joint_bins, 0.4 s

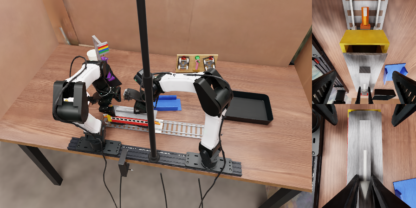R joints 59 96 65 -36 -15 -29, 169 107 109, 0 50 -87, 100 1 1, 18. L joints 3 67 47 -71 19 -86, 166 206 115, 1 -33 -94, 100 2 0, 89. Camera -472 -96 919, 65 11 -75, 17 -99 0

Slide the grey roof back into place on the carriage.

128 129 126 131 128 128 41 128 128 128 128 128 128 255
